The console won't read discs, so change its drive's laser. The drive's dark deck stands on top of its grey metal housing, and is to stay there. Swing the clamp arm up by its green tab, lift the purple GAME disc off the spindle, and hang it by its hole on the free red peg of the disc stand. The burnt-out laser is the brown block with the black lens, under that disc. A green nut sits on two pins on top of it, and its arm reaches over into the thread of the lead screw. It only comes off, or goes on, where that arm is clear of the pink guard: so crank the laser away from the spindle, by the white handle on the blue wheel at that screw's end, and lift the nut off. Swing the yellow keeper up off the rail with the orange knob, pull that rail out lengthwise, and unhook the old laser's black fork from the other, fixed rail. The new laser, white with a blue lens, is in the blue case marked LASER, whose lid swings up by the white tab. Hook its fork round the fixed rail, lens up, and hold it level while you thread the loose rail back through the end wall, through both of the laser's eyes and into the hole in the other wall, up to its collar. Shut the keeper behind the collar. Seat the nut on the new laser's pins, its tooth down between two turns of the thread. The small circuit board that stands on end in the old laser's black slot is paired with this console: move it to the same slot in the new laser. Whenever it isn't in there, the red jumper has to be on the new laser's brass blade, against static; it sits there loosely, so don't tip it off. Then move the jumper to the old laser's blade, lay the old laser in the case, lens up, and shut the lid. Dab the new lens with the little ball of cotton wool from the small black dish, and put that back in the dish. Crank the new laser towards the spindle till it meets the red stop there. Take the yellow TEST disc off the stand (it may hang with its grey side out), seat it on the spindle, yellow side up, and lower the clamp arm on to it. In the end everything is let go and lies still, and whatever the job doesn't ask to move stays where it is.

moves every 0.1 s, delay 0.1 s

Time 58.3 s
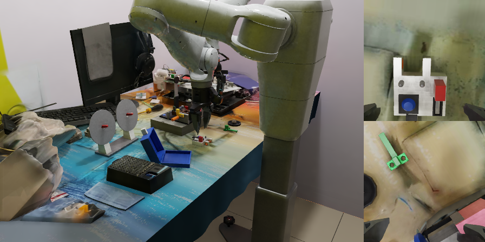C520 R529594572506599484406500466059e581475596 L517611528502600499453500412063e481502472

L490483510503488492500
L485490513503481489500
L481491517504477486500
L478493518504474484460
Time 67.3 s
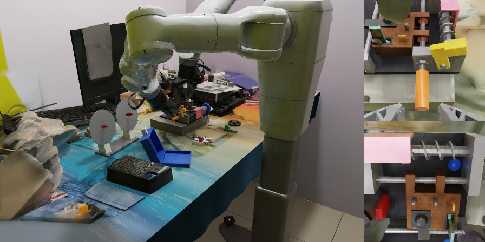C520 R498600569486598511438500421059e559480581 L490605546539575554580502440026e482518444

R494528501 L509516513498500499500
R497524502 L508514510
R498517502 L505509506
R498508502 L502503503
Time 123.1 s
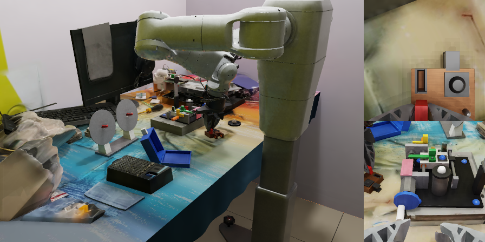C520 R534585607448556436422500563026e622502614 L527620543490597520589500546008e482522481

L500500500500500500510
L500499500500500500508
hold
hold
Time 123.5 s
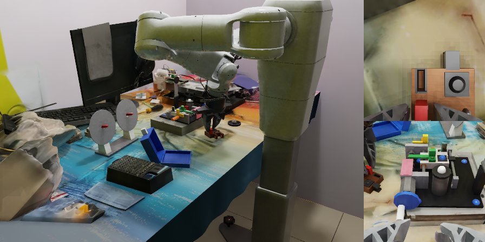C520 R534585607448556436422500563026e622502614 L527620543490597520589500546018e482522481

hold
hold
L499497501500500500540
L498495503500500500540
L501496506498500499533
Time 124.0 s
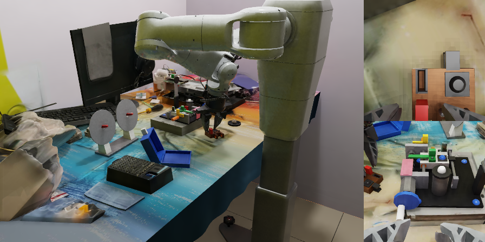C520 R534585607448556436422500563026e622502614 L527619543490597520589500546040e482522482

L504498507496500498514
L506500510496500498505
L507503511495499498500
L505510507497499498500
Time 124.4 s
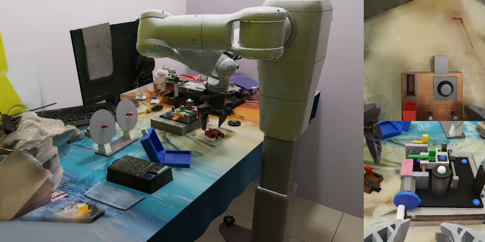C520 R534585607448556436422500563026e622502614 L529618545493599514589500546064e483521485

L501516504
L500516500
L500512500
L500506500
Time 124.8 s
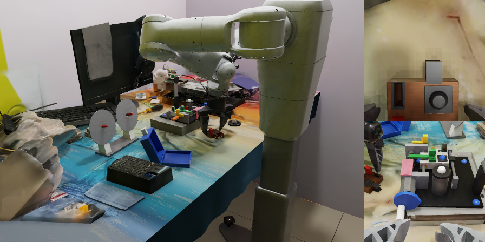C520 R534585607448556436422500563026e622502614 L530623547494599513589499546064e484524488

L500502500
hold
hold
L500501500500500500460
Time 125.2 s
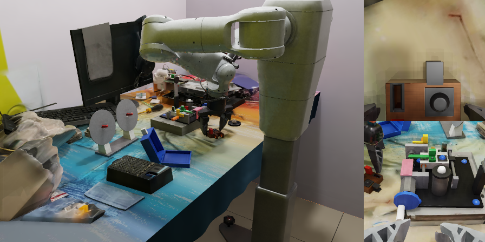C520 R534585607448556436422500563026e622502614 L530624547494599513589499546064e484525488

L500501500500500500460
L500501500500500500460
L500501500500500500460
L500501500500500500460
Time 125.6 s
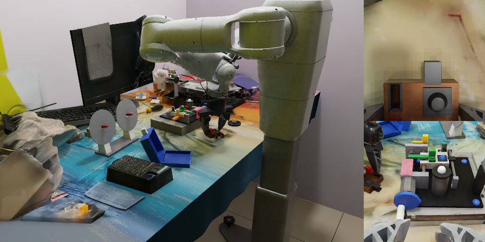C520 R534585607448556436422500563026e622502614 L530624547494599513589499546052e484525488

L500494500
L500488500
L498480498500501500490
L496475496500502500490
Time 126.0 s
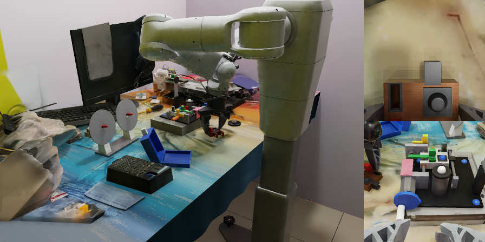C520 R534585607448556436422500563026e622502614 L530621546494599512589500546052e483523487

L488480484501506501490
L482487473501509501490
L476493459500511500490
L473495455500513500490
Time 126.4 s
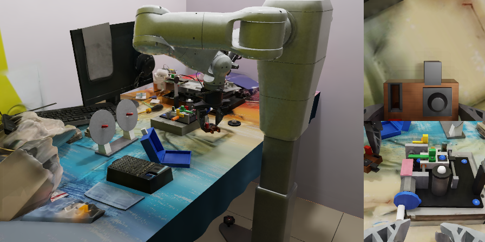C520 R534585607448556436422500563026e622502614 L524615536495599514594500535052e481516473

L471497452499513500490e498481438
L472497452499513500490e504484436
L471498453500512500490
L472500454500512500490
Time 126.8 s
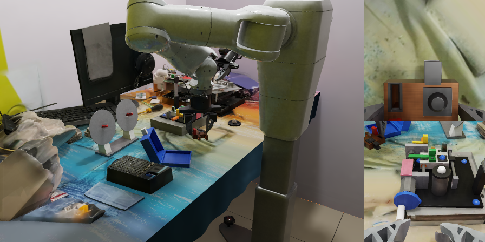C520 R534585607448556436422500563026e622502614 L513614520498599514599500517052e481512451

L473502456499511500490
L473502458499510500490e527498444
L476502464500509500490e526496455
L478501468500508500490
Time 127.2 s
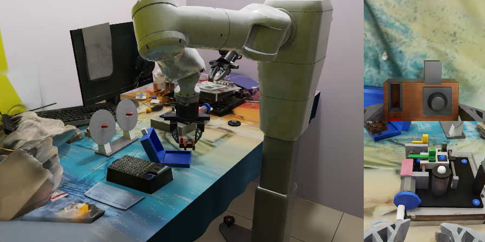C520 R534585607448556436422500563026e622502614 L503615503500599514600500499052e490512426

L484501478500504500490
L490500487500502500490
L495500495e502493498
L497500499e498492503
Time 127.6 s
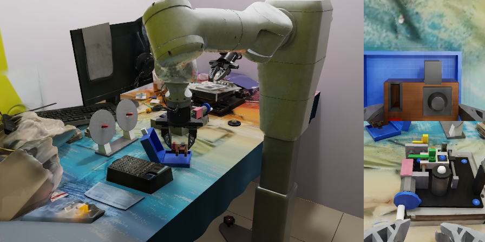C520 R534585607448556436422500563026e622502614 L498616495501599514600500491052e497513416

L497499499
hold
hold
hold
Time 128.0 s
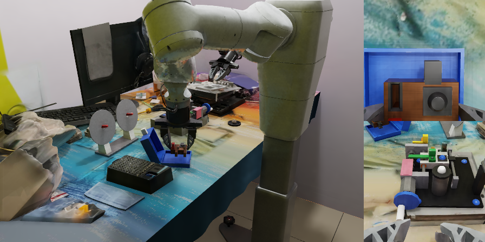C520 R534585607448556436422500563026e622502614 L497616494501599514600500491052e497511417

hold
L498503501
L496507501
L496514500
L497518499e486488521
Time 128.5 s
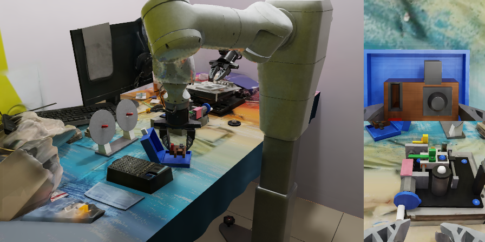C520 R534585607448556436422500563026e622502614 L496617495501599515600500491052e496510418

L499515498e487487521
L498511496
L499505499
L501502499
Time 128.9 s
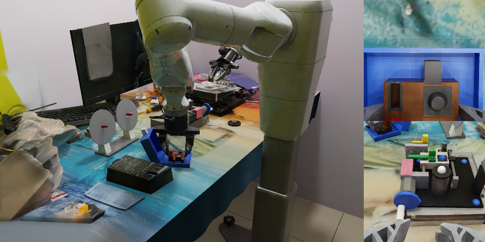C520 R534585607448556436422500563026e622502614 L496623494501599514600500491052e492507424

hold
hold
L500500501500500499514
L500500501500500499511
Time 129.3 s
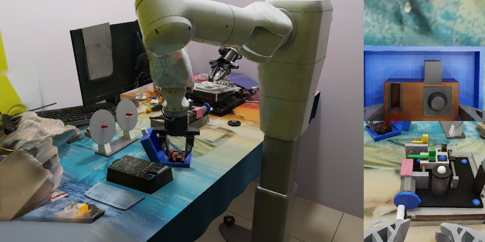C520 R534585607448556436422500563026e622502614 L496623494501599514600500491052e492507424

L499500501500500500509
hold
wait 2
L501495500
L501490500
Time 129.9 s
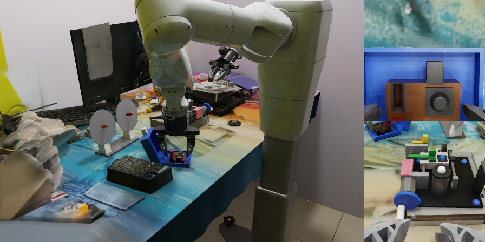C520 R534585607448556436422500563026e622502614 L496622494501599514600500491062e492507424

L502476500
L502465501e513481489
L497455504501501496460e513468494
L492451502500503493460
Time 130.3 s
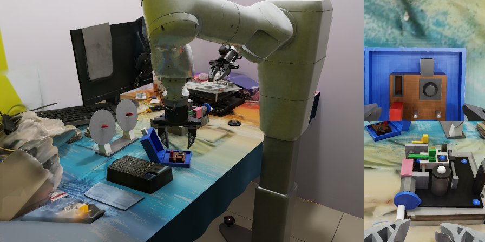C520 R534585607448556436422500563026e622502614 L497612494505599514600497491055e496502421

L480457502500502493460
L476464503500502493470e507461516
L464473503500502492483e499463528
L454479502499502491500
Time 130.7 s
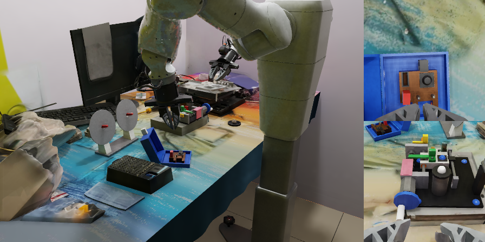C520 R534585607448556436422500563026e622502614 L492596495519597514598483486001e498489424

L445488503498501491500
L443494504499502491500
L450500503499502492500
L457502502498501494500
